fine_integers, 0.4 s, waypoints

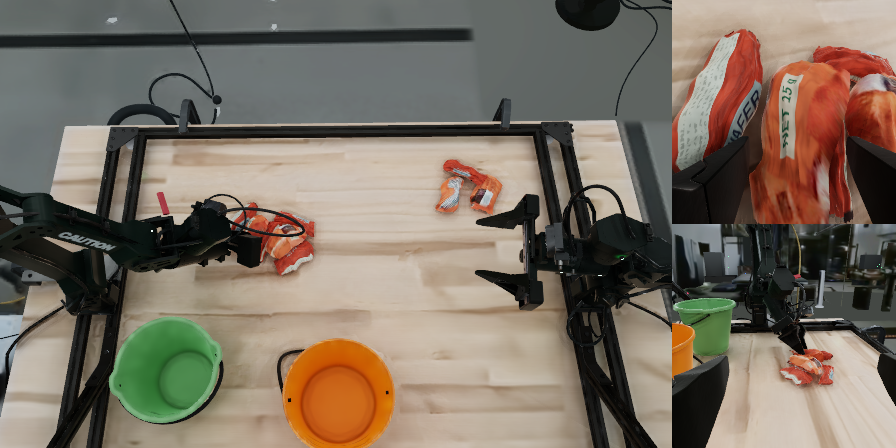R 24 -217 205, 10 99 1, 99 -10 3, 80. L 118 188 25, 43 -56 -71, -40 -82 41, 50. Camera -288 21 1040, 39 0 -92, -1 -100 0
2374,-21665,20457,-12642,-11681,-13111,7980,11753,18802,2455,24685,-3824,7421,4960

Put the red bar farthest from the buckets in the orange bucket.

2376,-21665,20451,-12644,-11682,-13112,7980,11763,18732,2096,24792,-3892,7538,4834
